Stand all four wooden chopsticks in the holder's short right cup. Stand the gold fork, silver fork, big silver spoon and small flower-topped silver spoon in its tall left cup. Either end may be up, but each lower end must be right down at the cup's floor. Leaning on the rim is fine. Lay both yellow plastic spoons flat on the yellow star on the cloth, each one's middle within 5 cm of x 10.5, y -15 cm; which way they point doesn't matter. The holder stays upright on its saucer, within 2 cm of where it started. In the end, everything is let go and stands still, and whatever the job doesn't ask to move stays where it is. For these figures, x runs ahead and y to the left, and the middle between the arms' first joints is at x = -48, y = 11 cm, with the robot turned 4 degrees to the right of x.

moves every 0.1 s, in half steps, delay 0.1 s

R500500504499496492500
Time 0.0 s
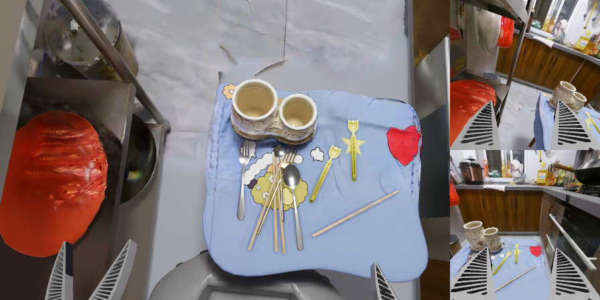C576 R562657237507536593600502492119e531606078 L435661244508538592596471504119e438605084

R500500506497490486500
R501500512496484476500
R499498516495478468500
R497498518493476466500
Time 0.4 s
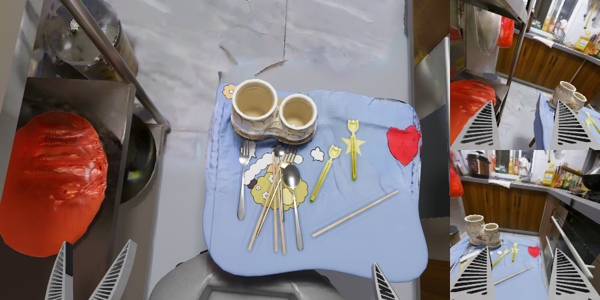C576 R563658238504538592599489500119e537609078 L435661244508538592596471504119e438605084

R497498518493476468500
R495498518495476468500
R495500518495476466500
R495500518495476466500
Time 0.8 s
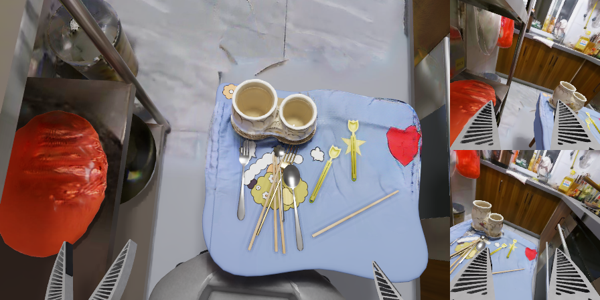C576 R563658240498542591593467517119e550615080 L435661244508538592596471504119e438605084

R496502520493476466500
R496504520493476466500
R496502520495476466500
R493504519495476466500
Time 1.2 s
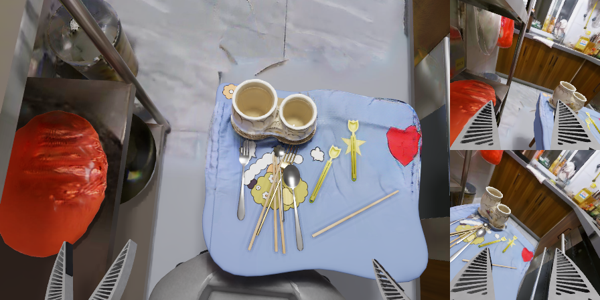C576 R563659244494548588578447534119e566618085 L435661244508538592596471504119e438605084

R495508518493476466500
R498512520493476466500
R498512520495476466500
R496512520493478466500
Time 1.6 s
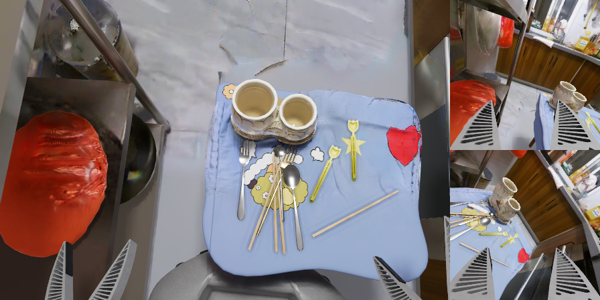C576 R562661247491553584557433548119e582619093 L435661244508538592596471504119e438605084

R496514520493478466500
R494514523493476466500
R494516521493476466500
R496514522493476466500
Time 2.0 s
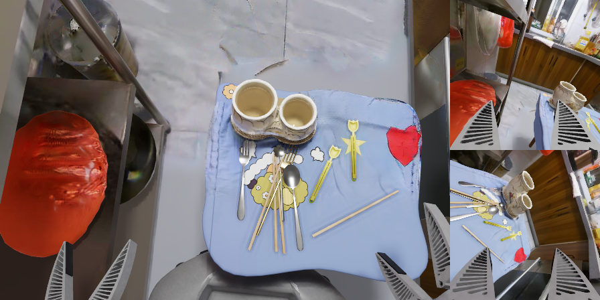C576 R561664251491559580531425559119e598616105 L435661244508538592596471504119e438605084

R494518523491476467500
R494518525493476466500
R492518527493476466500
R492522525491476467500
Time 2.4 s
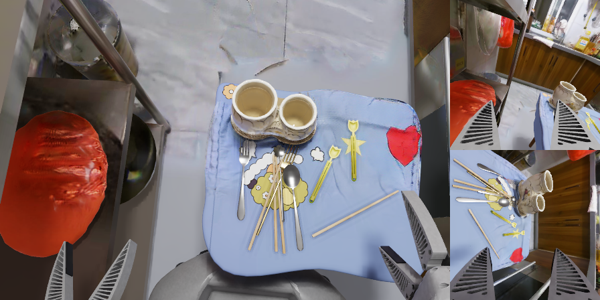C576 R560668254492565575506425566119e609612119 L435661244508538592596471504119e438605084

R494518529491476465500
R494518531491476467500
R493516535491476467500e516496599
R495514541491476467460e485574565
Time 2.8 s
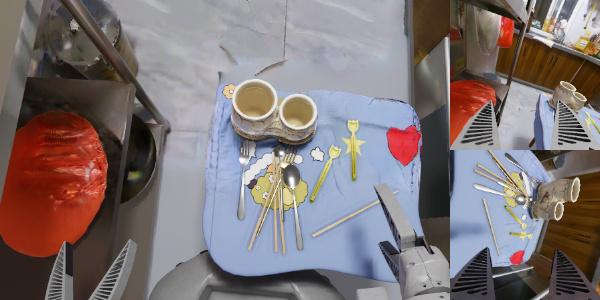C576 R558675257495573568478433571119e619601141 L435661244508538592596471504119e438605084

R485498561493472464460e465612565
R476500572491468463460e453620584
R470504575489466463460e448606600
R468506575487468467460e462558621
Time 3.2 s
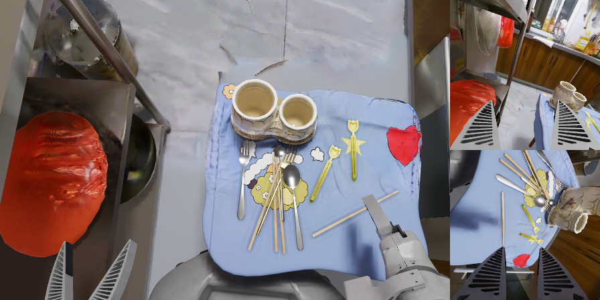C576 R557685259502582557452451573052e615615151 L435661244508538592596471504119e438605084

R472504571490472473484
R482504572490476475500
R488510571486474475500e494430647
R484516580484472475500e475442644
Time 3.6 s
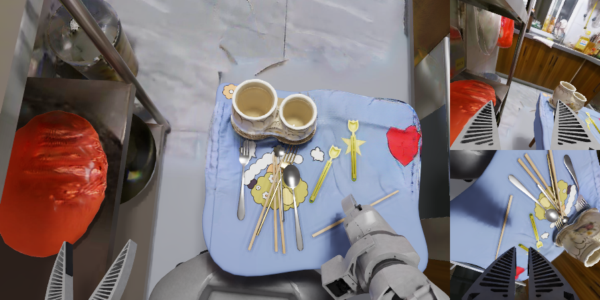C576 R550694264506589545432471567023e610617173 L435661244508538592596471504119e438605084

R479518584482470475500e457456636
R482490572495482488500
R479504540494486495500
R482530522485484493500
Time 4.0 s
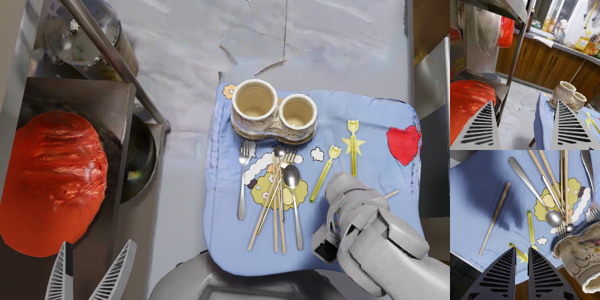C576 R547698275511592536420487558023e604610194 L435661244508538592596471504119e438605084

R478530522487484493500e470478555
R479522518490488495500e476470550
R488496527498494498500
R490500521498494500500
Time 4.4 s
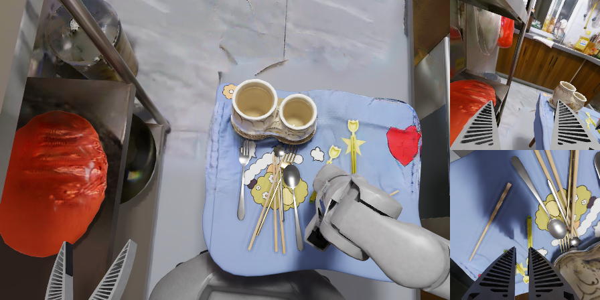C576 R544704278512595529414495552023e599608203 L435661244508538592596471504119e438605084

R493514507494494498500
R493514507494494498500e488474527
R491510507496494498500e490466529
R494492525500496500500
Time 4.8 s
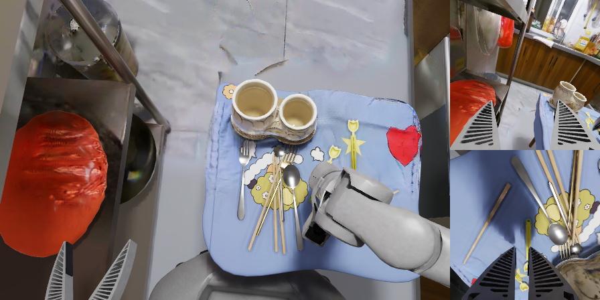C576 R543708278512596525412498548023e597606206 L435661244508538592596471504119e438605084

R493498517498496500500
R495508506
R492508505496496500500e490476521
R494506500e493476517
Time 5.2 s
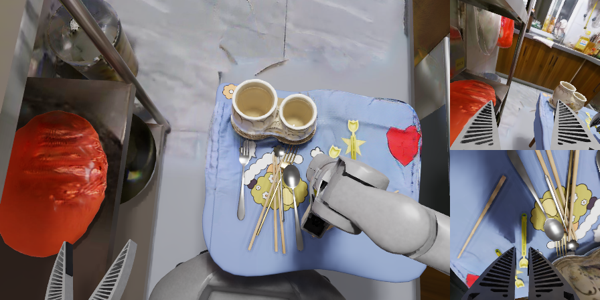C576 R542709280512596524412499547023e595603209 L435661244508538592596471504119e438605084

R495486516
R496494506
R498496502
R498498502
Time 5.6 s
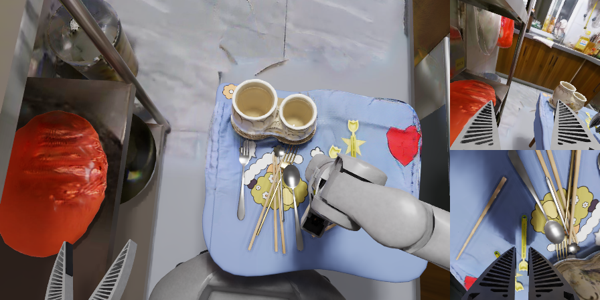C576 R542709281511597523411499546023e594601211 L435661244508538592596471504119e438605084

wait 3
R498508504
R498516504502498500500
R500520502
R502522498e493490511
R502516496e493484513
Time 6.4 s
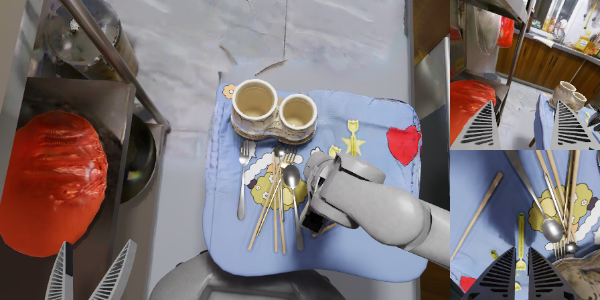C576 R541711282511597524411499545023e594601211 L435661244508538592596471504119e438605084

R501500510
R503506508
R504512502
R504516498
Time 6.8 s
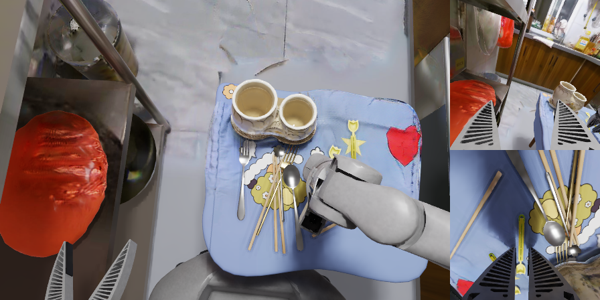C576 R541712283511596525410499544023e593599213 L435661244508538592596471504119e438605084

R504514494e495490508
R504510494e495488508
R501496508
hold
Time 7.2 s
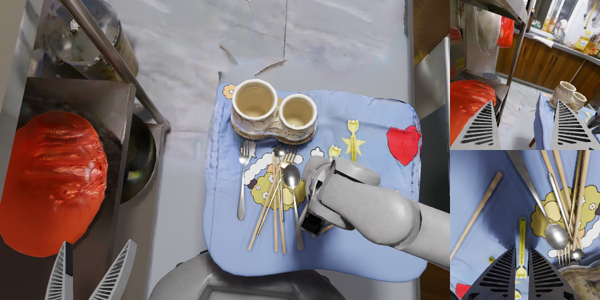C576 R541714282511596524410499544023e592598214 L435661244508538592596471504119e438605084

hold
hold
hold
R502504498
